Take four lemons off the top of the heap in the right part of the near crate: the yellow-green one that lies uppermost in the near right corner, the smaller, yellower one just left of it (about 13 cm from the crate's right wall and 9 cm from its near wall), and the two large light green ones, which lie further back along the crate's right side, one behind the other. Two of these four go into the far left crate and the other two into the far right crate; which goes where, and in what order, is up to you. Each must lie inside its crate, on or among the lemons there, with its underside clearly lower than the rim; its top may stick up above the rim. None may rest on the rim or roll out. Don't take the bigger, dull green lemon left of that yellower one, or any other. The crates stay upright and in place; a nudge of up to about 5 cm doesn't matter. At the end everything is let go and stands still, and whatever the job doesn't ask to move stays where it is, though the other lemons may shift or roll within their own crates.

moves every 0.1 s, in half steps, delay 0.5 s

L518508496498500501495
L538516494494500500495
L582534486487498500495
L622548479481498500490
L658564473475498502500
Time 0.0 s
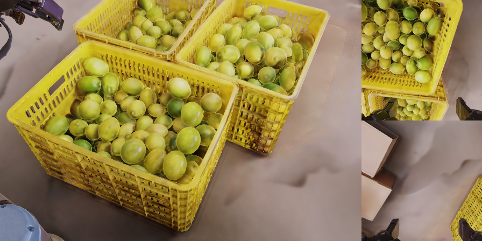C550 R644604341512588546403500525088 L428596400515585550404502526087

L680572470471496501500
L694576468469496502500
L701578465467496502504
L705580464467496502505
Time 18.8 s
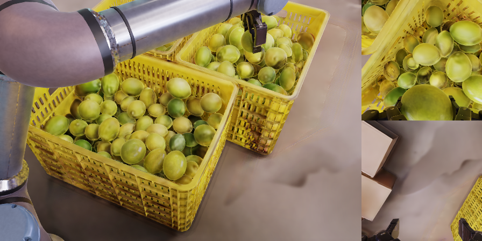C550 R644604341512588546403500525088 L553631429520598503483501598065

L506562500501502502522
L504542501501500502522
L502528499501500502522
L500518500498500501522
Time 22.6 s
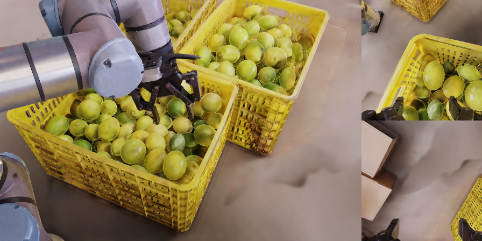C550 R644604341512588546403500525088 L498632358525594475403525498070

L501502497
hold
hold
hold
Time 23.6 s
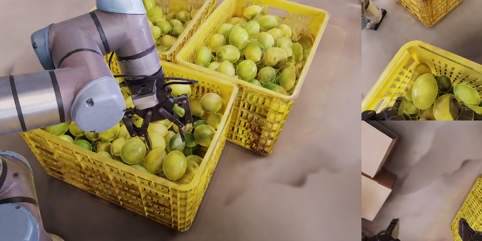C550 R644604341512588546403500525088 L495641351525593473403522487070

L517562488508498499500
L514552491
L511538494502500499460
L506524498500500500460
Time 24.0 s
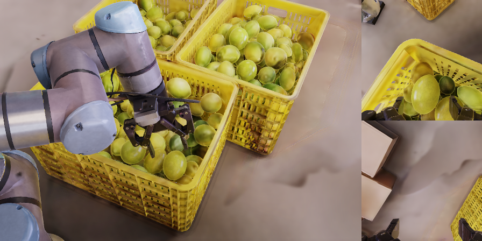C550 R644604341512588546403500525088 L497646348527595481404525488070

L502512499500500500460
L501502502
L498500501500500500473
L498498501500500500481
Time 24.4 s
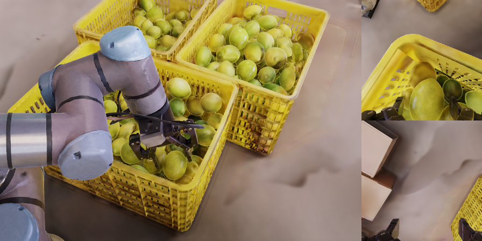C550 R644604341512588546403500525088 L500654346528595486404526488070

L498498501500500500481
L498498501500500500481
L498500501
hold
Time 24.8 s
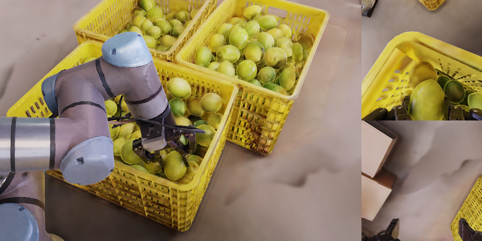C550 R644604341512588546403500525088 L500656346528595486404526489050

L497486503
L495472504
L492438507
L490408508
L492370507
L491340505
L487338523501502502490
L483346544501504504490
L467380591505510509490
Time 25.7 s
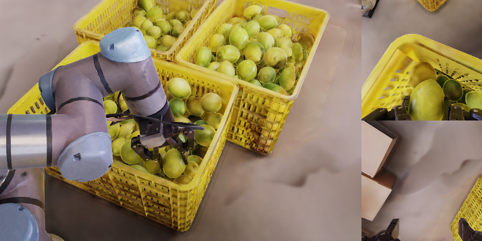C550 R644604341512588546403500525088 L499652347528595486404526489050

L455412631506516513490
L443450666507520515490
L436476689508522516490
L430494702508522518490
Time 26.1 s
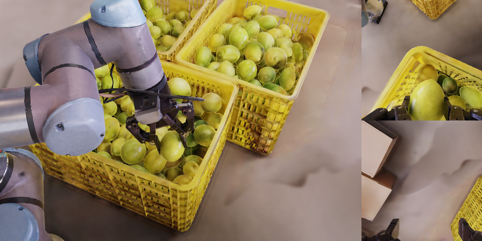C550 R644604341512588546403500525088 L498636348527595486404526489050

L428504709508524518490
L426510712508524518490
L424512712506524519490
L424514712506524519490
